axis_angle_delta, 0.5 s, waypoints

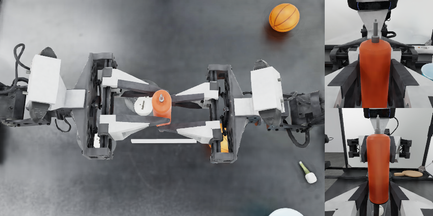R -3 -5 243, -1 100 -1, 100 1 1, 33. L -4 2 294, -1 -100 1, -100 1 0, 33. Camera -153 -6 793, 28 1 -96, 0 -100 -1

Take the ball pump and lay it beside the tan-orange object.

right position: -0.1 0.0 0.0; rotation: 0.04 0.22 0.97 0.1; gripper: 8.1
left position: 0.0 -0.1 -0.2; rotation: 0.94 -0.26 -0.25 0.2; gripper: 0.0
